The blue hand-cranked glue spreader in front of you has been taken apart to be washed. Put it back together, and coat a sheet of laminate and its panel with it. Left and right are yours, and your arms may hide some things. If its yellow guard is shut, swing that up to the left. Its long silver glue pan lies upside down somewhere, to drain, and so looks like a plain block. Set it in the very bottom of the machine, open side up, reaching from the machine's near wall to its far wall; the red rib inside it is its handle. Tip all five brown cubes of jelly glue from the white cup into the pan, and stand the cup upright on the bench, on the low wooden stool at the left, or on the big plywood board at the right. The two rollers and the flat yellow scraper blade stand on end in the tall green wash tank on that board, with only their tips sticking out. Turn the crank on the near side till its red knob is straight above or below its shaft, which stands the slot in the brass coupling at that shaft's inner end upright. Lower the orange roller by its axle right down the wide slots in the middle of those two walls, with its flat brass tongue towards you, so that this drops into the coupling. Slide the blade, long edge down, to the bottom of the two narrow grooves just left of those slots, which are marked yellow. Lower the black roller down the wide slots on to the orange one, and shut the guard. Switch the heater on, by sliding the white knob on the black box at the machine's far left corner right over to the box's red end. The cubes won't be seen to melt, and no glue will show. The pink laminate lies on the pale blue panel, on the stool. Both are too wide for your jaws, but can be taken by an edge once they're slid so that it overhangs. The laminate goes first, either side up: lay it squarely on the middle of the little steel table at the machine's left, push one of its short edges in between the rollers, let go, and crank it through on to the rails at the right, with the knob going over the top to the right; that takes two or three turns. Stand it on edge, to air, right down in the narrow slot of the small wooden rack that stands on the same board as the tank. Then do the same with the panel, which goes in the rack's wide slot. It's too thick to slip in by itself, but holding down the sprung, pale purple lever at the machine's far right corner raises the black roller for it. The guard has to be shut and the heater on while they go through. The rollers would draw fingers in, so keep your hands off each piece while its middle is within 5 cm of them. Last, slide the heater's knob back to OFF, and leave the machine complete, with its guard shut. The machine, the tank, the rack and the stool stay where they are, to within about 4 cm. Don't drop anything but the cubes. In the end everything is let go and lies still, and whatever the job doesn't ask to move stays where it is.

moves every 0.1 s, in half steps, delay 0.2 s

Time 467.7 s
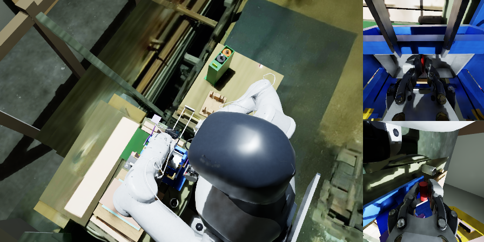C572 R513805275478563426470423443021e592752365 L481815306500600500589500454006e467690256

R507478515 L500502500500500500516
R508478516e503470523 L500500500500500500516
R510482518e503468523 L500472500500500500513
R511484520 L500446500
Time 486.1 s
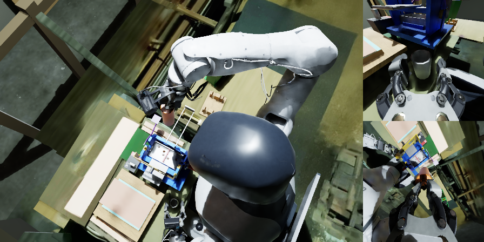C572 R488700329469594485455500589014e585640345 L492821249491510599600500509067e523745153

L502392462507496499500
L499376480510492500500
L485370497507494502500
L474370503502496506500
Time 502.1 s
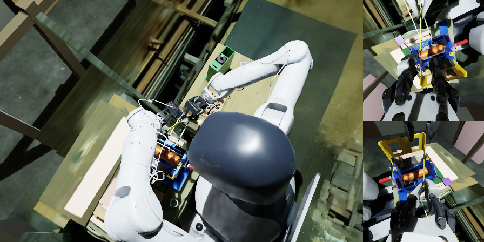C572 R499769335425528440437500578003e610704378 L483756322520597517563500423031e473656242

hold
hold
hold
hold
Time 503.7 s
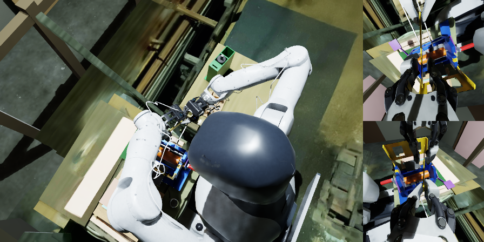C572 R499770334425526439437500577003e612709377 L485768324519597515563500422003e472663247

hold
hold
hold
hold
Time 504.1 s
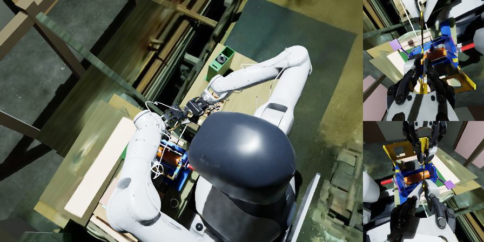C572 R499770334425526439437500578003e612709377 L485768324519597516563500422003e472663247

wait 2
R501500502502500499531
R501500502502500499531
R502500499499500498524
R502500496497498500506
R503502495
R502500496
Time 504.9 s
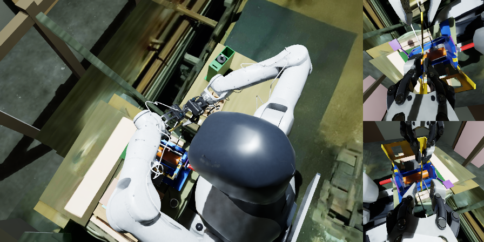C572 R499770335425526440437500578033e612709377 L485768323520597515562500422003e472663247

R502498496
R520492509
R536486522
R551500543507502489500 L485508489
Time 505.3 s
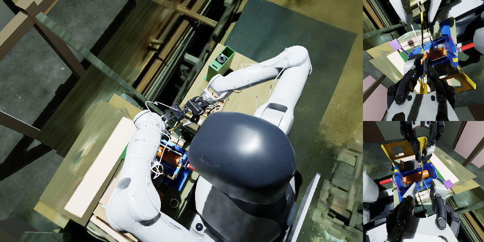C572 R499768336424524440438499578033e610704377 L485768323520597515562500422003e471663247

R553504565511506485500 L472514479
R532520595524518475500 L473526483511516507497
R510538619533532465500 L484532493522534511497
R512532625534538462500 L498532488522542508497
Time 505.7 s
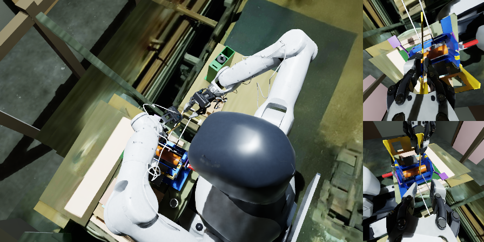C572 R507770350423537448444498583033e602682377 L481770322517597518558505419003e469665244

R522524622529538463500 L499528486519544505497
R535514619522540464500e497446471 L499522480513546500497e465532470
R542506618518544465500e503454472 L498518476509548498497e469532471
R550494617515546467500 L500510472505550496497
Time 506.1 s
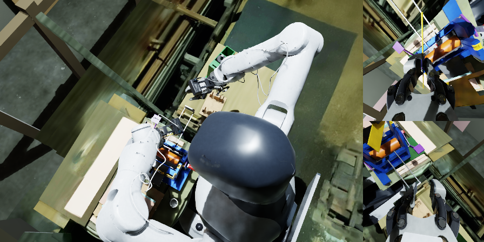C572 R511776377427566482469491595033e598668372 L479776319519595525527520406003e463669239

R557490614511546470500 L499504464499552496497
R566484612507546471500 L497496458489550496497
R572478607503544472500 L496490454485550497497e520482525
R577470600499542477500e512480480 L496484454479548497497e536472540
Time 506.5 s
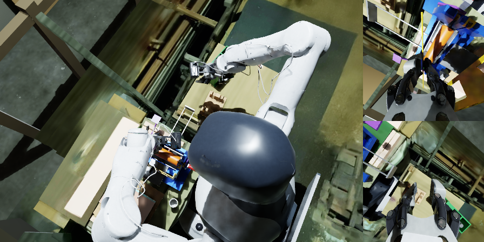C572 R522775401443581511501487599033e598660367 L480777311530594514489518402003e461672238

R582468596496542480500e517488483 L491480448474546500497
R582474590493540485500 L491490461477534501497
R587484587493538485500 L493500469480526501497
R579514565490534490500 L494520484488514502497e524506535
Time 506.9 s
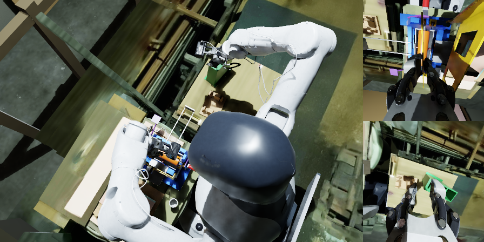C572 R538769421461589523529488595033e598657364 L480774301533594489458504409003e466669244

R568540545486528496500e514536527 L497534497e513514525
R550546523487518497500e517538527 L496524498
R533534515492512499500 L499510498
R514518504494506499500
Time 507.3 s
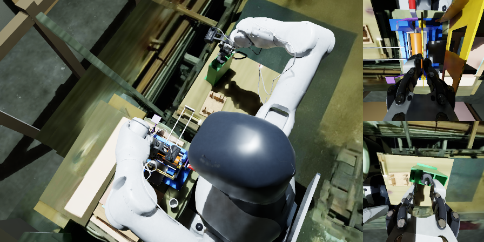C572 R552774432471593524547492588033e599660367 L479779299531593482452499412003e469670249

R506510498
R499504496
R498502494
R499504493
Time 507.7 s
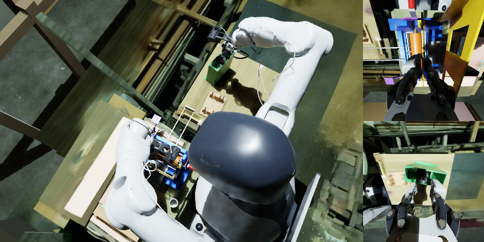C572 R554775434472593524550493586033e600663368 L479779299531593482453499412003e469671249

R499504493
R499502493
R499502493
R499504493
R498504494
R498502494
R499502493
R499502493
R499502493
R498502494
R498502494
R499502496
R499502496
R499502496
R499502496
R499502496
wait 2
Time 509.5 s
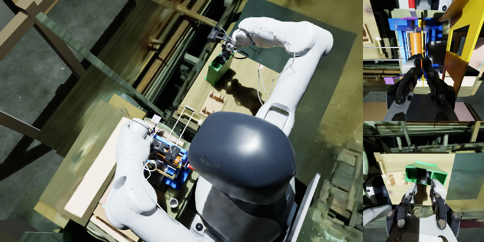C572 R554776433472593523550494587033e600663368 L479779299531593482453499412003e469671249

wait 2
R500514500 L501508502497500500497
R501530502 L501518502494500502497
R501540502 L502526499
R500542503 L499526498
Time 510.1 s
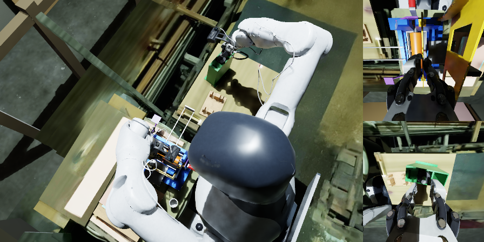C572 R554778433471593522549494587033e600665370 L479781299531593481453497412003e469672250

R500538503 L497520500
R501534502 L496514501
R500520503502500499467 L494510502503500503497
R500508503502500499467 L493510501504500507497
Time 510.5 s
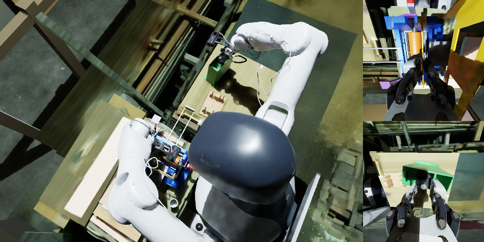C572 R554786433472593522549494587033e600669372 L479785299531593480453497412003e469675252

R498500501500500500479 L497510500504500507497
R498500501500500500486 L497508500505500509497
R498500501500500500485 L499506498505500509497
R498500501500500500485 L502504499505500509497
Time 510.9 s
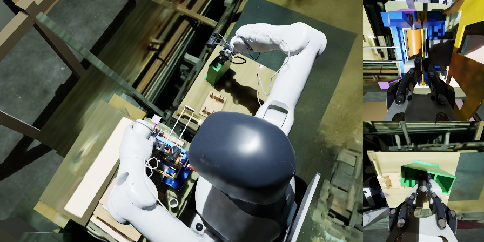C572 R554787433472593523549494587015e600670373 L479787299526595483453497412003e469675252

L502500499502500506497
Le507490502
hold
hold
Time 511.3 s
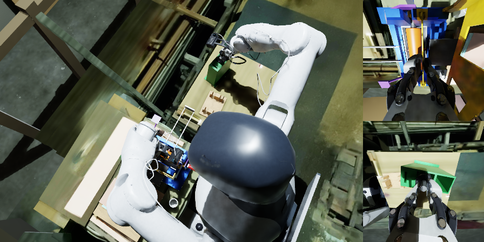C572 R554787433472593522549494587015e600670373 L479788299523596485454497411003e469674251

hold
hold
R500482500 L502518499
R499464498 L502538499
R497434500 L502554499
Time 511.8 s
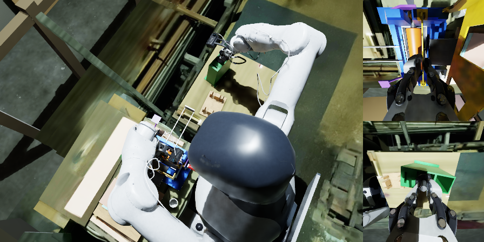C572 R554787433472594522549494587015e600668372 L479789299522596485453497412003e469675252

R497418500 L502558499
R497404500 L502548499
R497398500 L502534499
R497394500e523458453 L499518498
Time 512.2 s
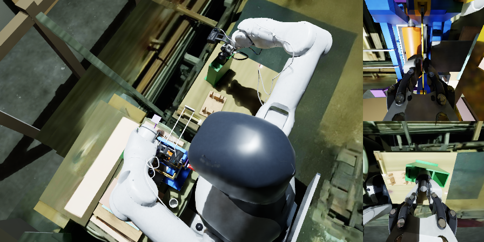C572 R554773432473594521549495587015e600661367 L479799299522596484454497412003e468680254

R497394500e526464453 L499508498
R494392499 L500502500500500500514
R496392501 L500502500500500500506
R492392499 L500478500
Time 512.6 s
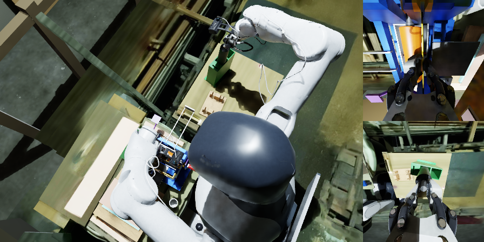C572 R554753430473594521549495587015e603653358 L479801299522596485454497411004e468682254

R488394495 L499454498
R455412462500488500490e511480463 L500424503
R427428430499480498490e507482468 L501406504
R405446407494474499490 L520416540508498494500
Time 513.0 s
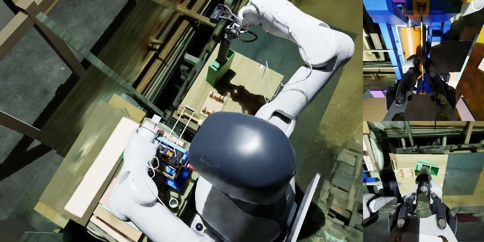C572 R551735427473594520547495588015e603647350 L479793299523596484454496412008e469677253

R409454402495472497490 L537434573515494487500
R413462398495470497490 L548450590520492483510
R418464397495468497490e494494492 L551456593520490481510
R419464395495466497490e499498498 L539448566515480467519
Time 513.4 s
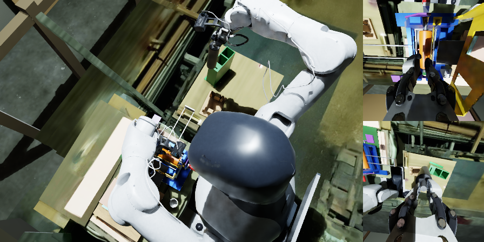C572 R532726407472595510529499596015e602644346 L485779310530595493457507410010e469672251

R417460392494466499490 L522436539510470456514
R421460389497466500490 L493426511507460448522
R428462391500464500490 L488424492506458444515
R431460388500462500490e486496501 L480424485507458442523e453508427
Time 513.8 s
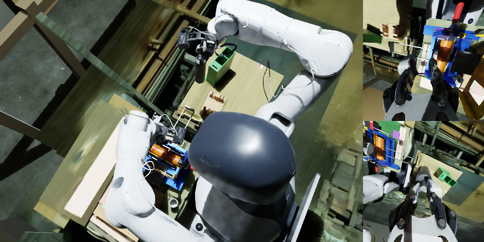C572 R517719385472596499506503600015e599642345 L491766319556582509480524405033e465674246

R431460388500462503490e482498507 L483426486506460441516e461510431
R430458384499462506490 L479430487506462441523
R438456383501462504490 L478430489507462440516
R442454385503462503490 L478432492507464440514
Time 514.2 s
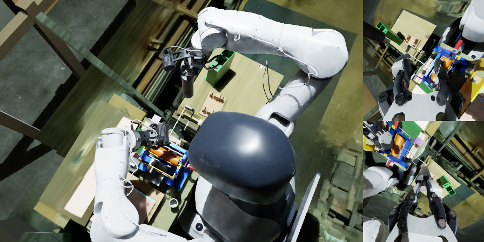C572 R503711362472596491480504598015e594640343 L487750317579551533520529406060e456677232

R442454385502462506490e463492496 L478430495509464438506
R450460398502464506490e468496503 L476432499509464438500
R459462409501466507490 L474434500512466439500e489524458
R471472436501476504490 L478450502512472446500e491524476
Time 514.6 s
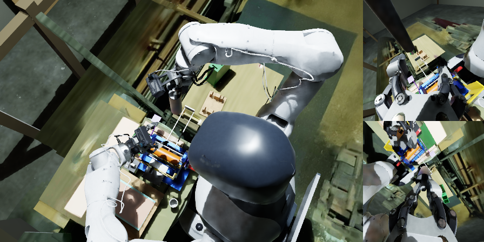C572 R492703339472595484455502589015e588638341 L482735317581512558555517419073e451683220

R479480455501484504490 L483472501512478454500
R491490479501492502490 L488484502509484467500
R495494491 L493488501507490476500
L496492501504496489500
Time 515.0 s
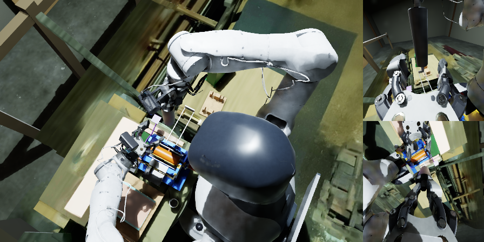C572 R488699329472594481443500583015e584638340 L478727318569482570572503431073e449688215

hold
hold
hold
hold
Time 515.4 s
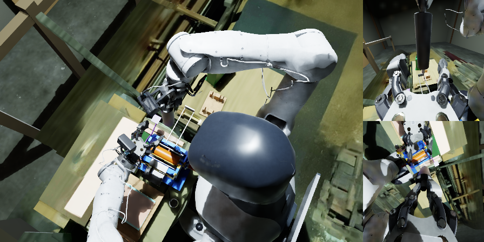C572 R488699329472594481443500582015e584637340 L477726318566477571573500432073e449690215

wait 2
L513494513
L526490525
L540486537
L544484544
L546482543e513476544
L543484540500500503500e513472544
